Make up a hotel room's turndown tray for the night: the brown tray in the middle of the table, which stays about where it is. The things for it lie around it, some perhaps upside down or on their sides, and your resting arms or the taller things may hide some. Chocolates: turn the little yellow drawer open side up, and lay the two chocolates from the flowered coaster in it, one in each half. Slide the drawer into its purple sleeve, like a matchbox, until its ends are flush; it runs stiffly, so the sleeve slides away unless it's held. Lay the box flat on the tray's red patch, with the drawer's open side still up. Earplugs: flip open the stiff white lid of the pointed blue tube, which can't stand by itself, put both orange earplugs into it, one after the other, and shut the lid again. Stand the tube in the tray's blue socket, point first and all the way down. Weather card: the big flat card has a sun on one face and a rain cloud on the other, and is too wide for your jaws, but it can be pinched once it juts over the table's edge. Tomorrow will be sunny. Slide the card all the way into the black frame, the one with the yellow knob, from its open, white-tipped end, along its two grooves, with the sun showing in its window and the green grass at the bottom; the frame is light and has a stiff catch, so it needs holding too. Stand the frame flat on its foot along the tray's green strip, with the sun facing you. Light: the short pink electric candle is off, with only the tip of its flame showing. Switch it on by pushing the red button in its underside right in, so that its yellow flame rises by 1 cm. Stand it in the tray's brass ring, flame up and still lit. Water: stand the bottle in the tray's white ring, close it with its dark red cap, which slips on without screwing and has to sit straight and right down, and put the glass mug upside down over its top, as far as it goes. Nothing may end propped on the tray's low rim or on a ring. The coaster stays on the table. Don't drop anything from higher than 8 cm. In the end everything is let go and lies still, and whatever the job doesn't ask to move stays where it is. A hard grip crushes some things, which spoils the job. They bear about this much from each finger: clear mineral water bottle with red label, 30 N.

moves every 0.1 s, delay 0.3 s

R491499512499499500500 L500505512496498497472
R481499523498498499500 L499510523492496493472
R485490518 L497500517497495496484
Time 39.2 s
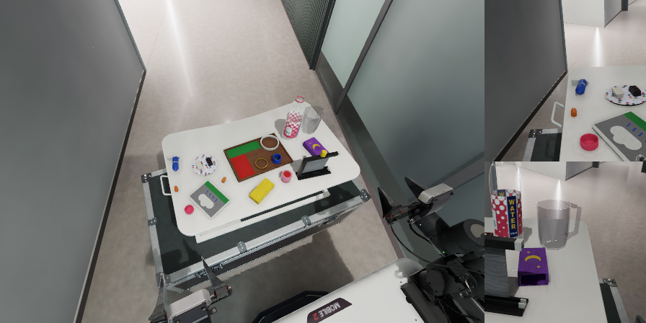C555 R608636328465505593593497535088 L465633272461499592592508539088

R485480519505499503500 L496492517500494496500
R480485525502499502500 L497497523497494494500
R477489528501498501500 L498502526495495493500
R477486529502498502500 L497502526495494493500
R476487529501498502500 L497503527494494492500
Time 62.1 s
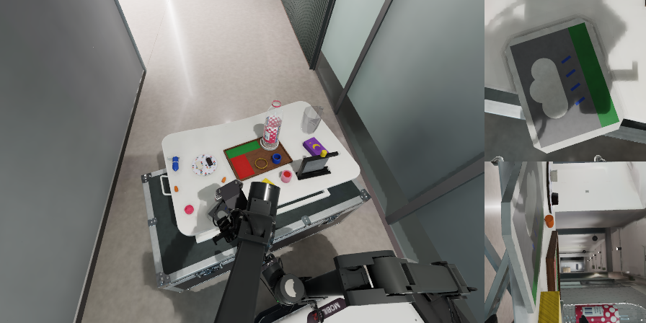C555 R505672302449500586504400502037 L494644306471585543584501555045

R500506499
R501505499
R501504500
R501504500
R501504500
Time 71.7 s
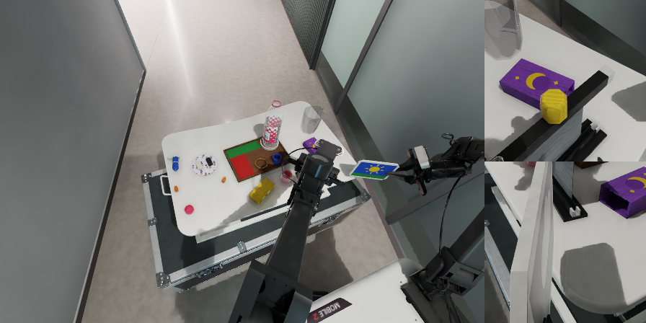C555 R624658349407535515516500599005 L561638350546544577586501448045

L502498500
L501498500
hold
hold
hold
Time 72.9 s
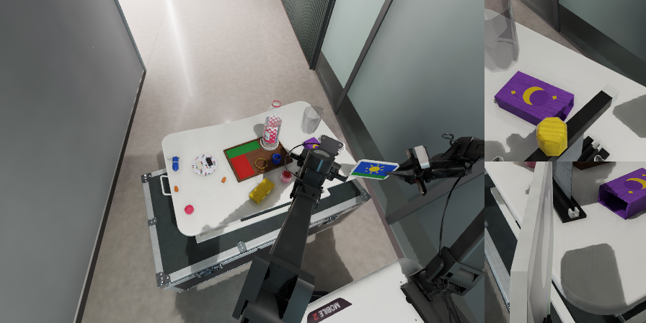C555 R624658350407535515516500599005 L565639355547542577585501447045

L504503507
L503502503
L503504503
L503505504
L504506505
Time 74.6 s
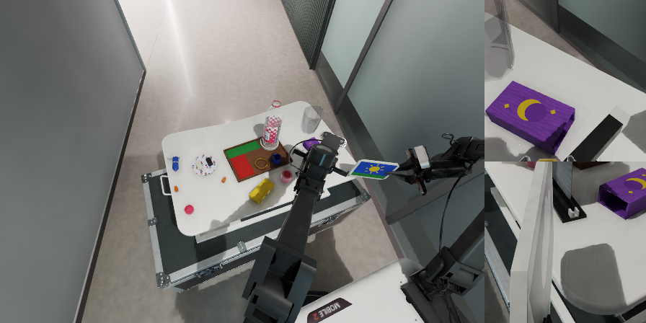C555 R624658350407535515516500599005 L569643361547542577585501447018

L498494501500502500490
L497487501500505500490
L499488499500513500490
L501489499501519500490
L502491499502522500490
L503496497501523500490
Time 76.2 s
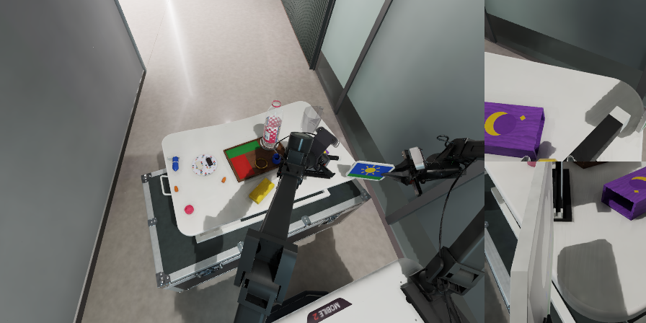C555 R621660350407535515516501599005 L568642361572543555560501420018

R492499503
R493500503
R492500503
R492500503
R494499503
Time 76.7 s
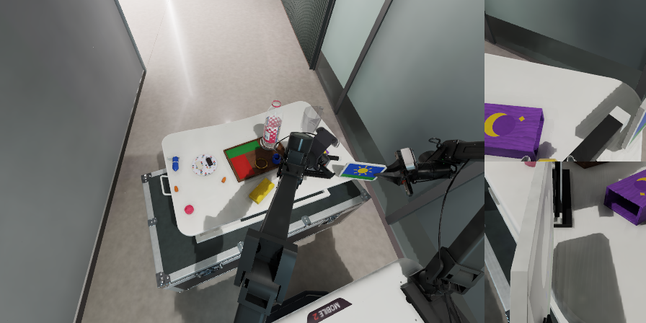C555 R616662350408535515516501599005 L568643361573542554559501419018

R497499503
R499499502
hold
hold
R498499502 L500503500
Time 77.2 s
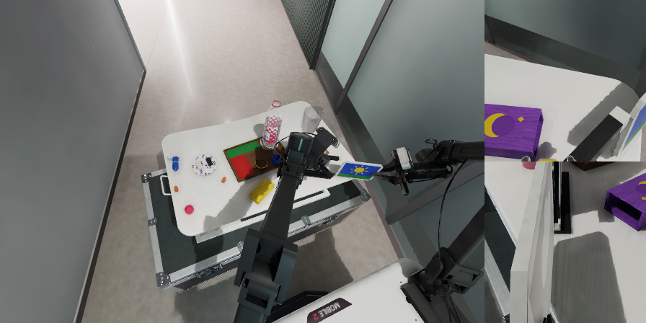C555 R614662351408535515516501599005 L569643361573542554559501419018

R497499503 L500505500
R496499503 L499504500
R496499503500499501496 L499504500
R495500502 L499504500
R494500501 L499504500
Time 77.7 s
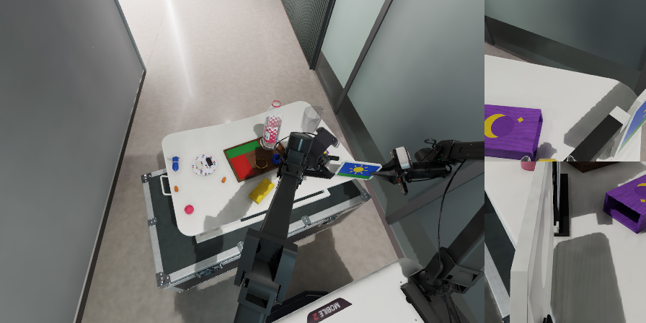C555 R613662352408535515516500599005 L569642361573542554559501419018

R494502501 L499504500
R494500502 L499504500
R494499502 L499504500
R493499502 L499504500
R492500503 L499504500
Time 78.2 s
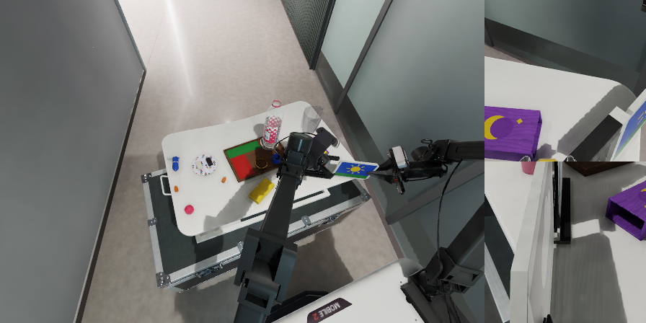C555 R610662352407535514515501599005 L569642361574541554558501419018

R490501502 L499504500
R491501501 L499504500
R490500502 L500503499
R491500501 L501503499
R492500501 L501503499
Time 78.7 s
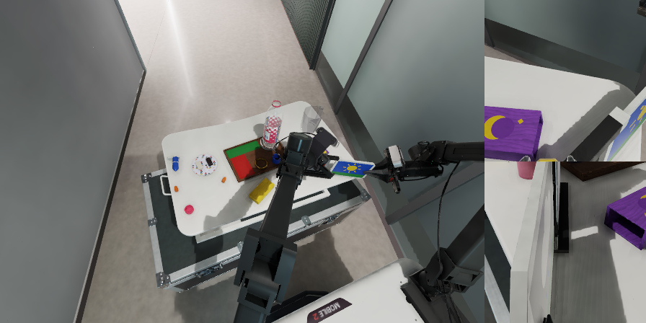C555 R607662353407535515516500599005 L568642361574541554559501419018

R492500501 L501503499
R492500501 L501503499
R496500500 L501503499
L500503499
L500503499
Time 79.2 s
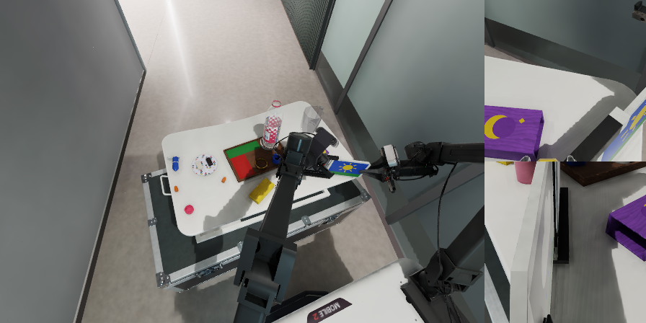C555 R604662354407535515516500599005 L568642361574541554559501419018

L500503499
L500503499
L501503499
L500503499
L500503499
R492500501 L500503499
R485500502 L500503499
R482500503 L500503499
R482500503 L500503499
R482500503 L500503499
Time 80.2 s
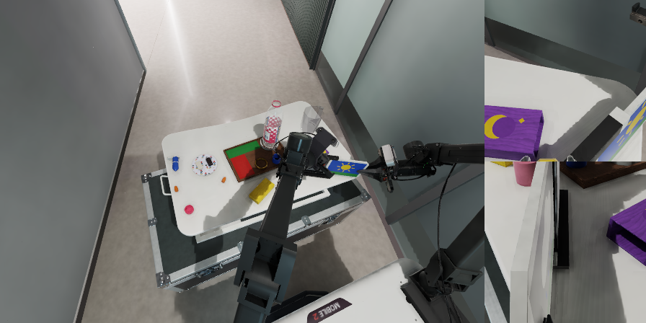C555 R601662354407535515516500599005 L568642361573541554559501419018

R482500504 L500503500
R482500504 L500503500
R481500503 L500503500
R481500503 L500502500
R482500504 L500502500
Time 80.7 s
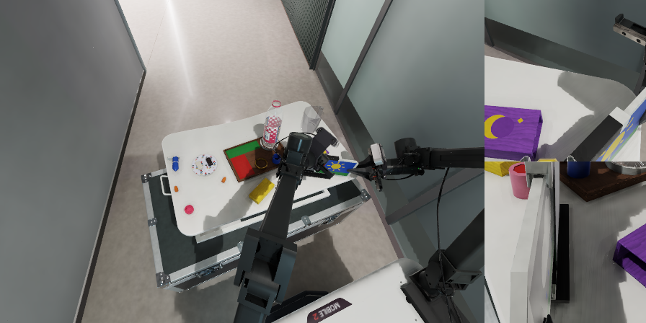C555 R593662355407535514516501599005 L569642361574541554559501419018

R482500504 L500503500
R483499503 L500503500
R490499502 L499502500
R492500502 L500502500
R490500502 L500502500
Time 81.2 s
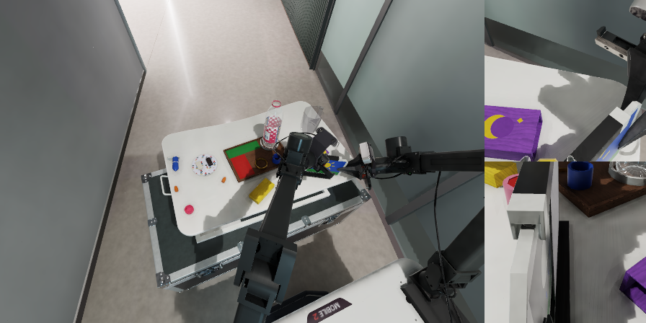C555 R585662356408535514516501599005 L569642361574541554558501419018

R492499502 L500503500
R493500502 L499503500
R493500502 L500503500
R492500502 L500502500
R492500502 L499503500
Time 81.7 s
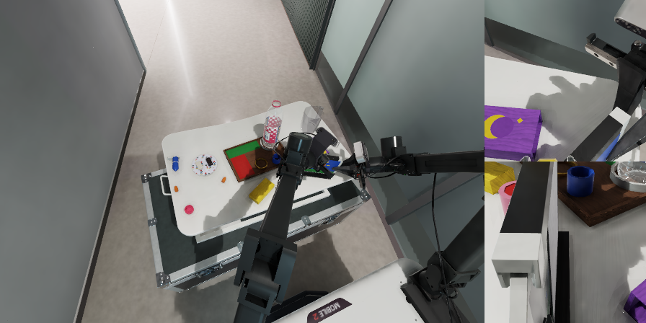C555 R581662357408536515516501599005 L569642361574541554558501419018

R492500502 L499503500
R491500502 L500502500
R492500502 L501503500
R494501501 L502503499
R494501500 L503502498
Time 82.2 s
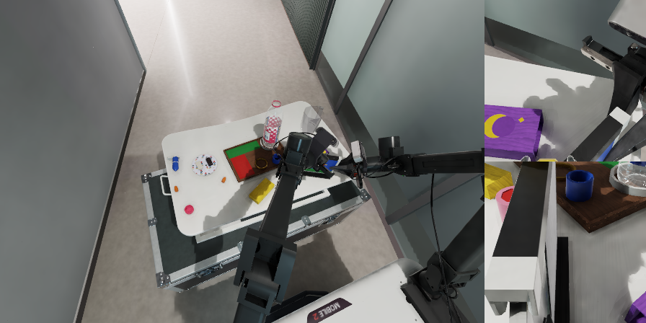C555 R578662358408535515517501599005 L568642361573541554559501419018

R495500500 L503502498
R495500500 L503503498
R495501500 L503503498
R495501500 L504502498
R495500500 L503502498
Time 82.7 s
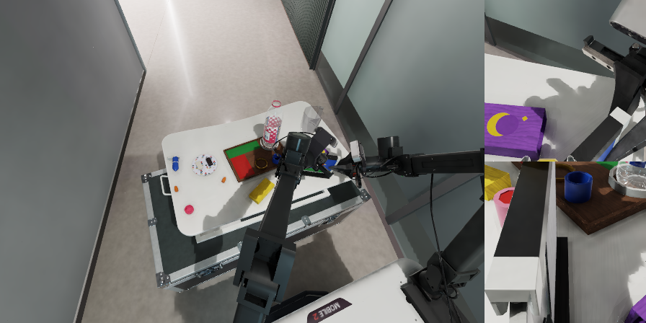C555 R578662358408535516517501599005 L568643361573541554559501419018

R495500500500499501526 L503503498
R495501500500499501526 L504503498
R497501502501500500518 L503502498
R501501505503501499500 L503503497
R502501505503501499500 L503503497
R502501505 L504503497
R502501503 L503503497
R509499501 L503503497
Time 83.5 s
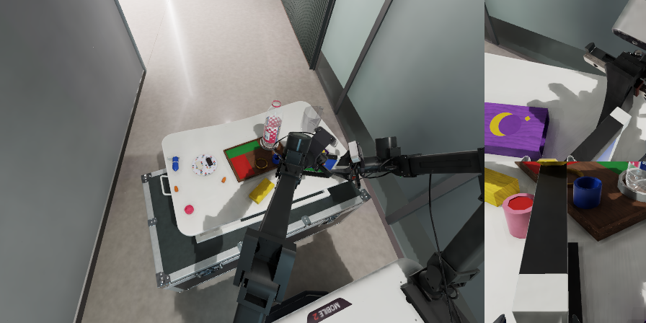C555 R576661357407534513515502599029 L567642362572541555560502420018

R517496499 L503503497
R520493497 L503503497
R518490494 L503503497
R521488493 L502490496
R526487492 L501477495
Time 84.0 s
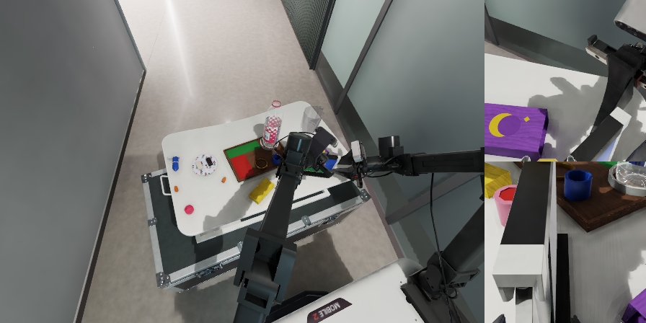C555 R580661358408535516517501599029 L568642361572541555560502420018

R518490493 L497467488
R506495493 L492456483501500498490
R498497495 L490446484505499496490
R498496497 L490438486508499495490
R499496497 L490437486508499495490
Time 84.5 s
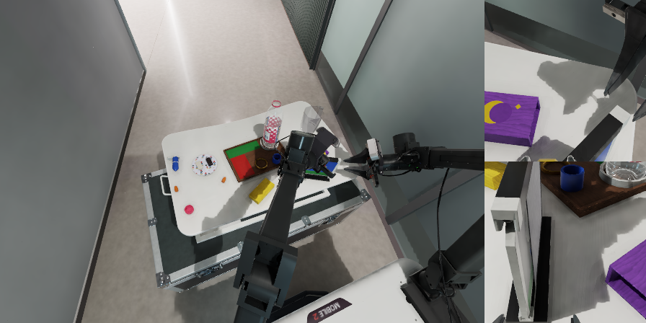C555 R590658357408536516517500599029 L567642358571548552560499420018

R499496497 L489440485506499495490
R500497498 L493453491506500495490
R500498499 L487454494506499495490
L481452494506497495490
L477444492506496495490
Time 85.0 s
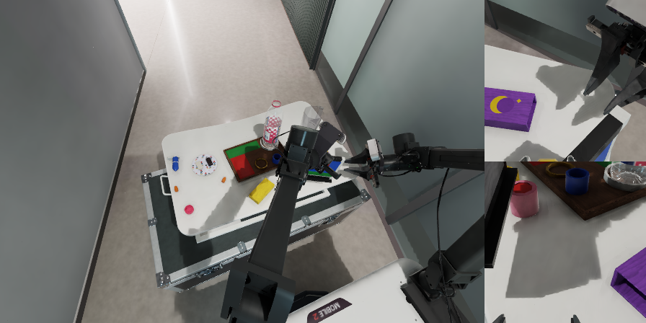C555 R589657356407535515516500599029 L562626349569548554562500421018

L484451498508497495490
L480461505507496495490
L471466512506494496490
L466462514507492496490
L475462511509494495490
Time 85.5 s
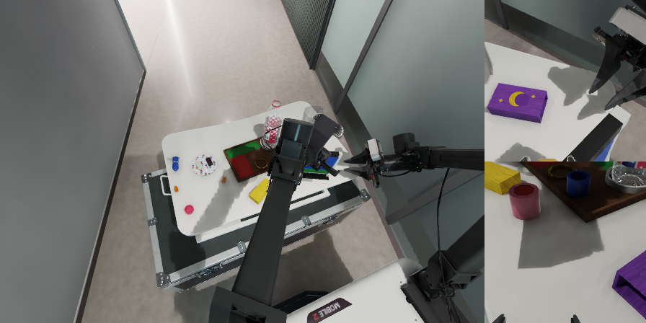C555 R589657356407534514515501599029 L554617346566549557566500425018

L477465512509495495490
L474468516508495495490
L468469519508493496490
L475471515508495496490
L476474514507495496490
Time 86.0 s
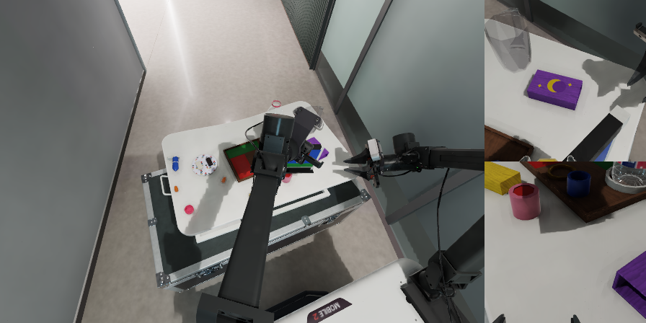C555 R589657356407534514515501599029 L542614350559549564573500432018

L473474515507494496490
L467472517507493496490
L474473514508494497490
L474474513508494497490
L471474514508494497490
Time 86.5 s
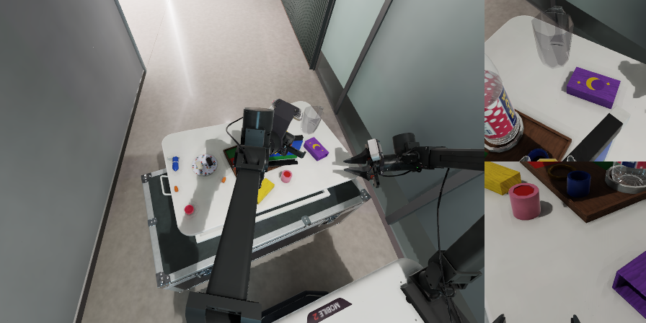C555 R589657356407534514515501599029 L528613356552549570580500441018

L465473516508493497490
L473473512508495497490
L477479515508495497490
L478485520508495497490
L473488525509494497490
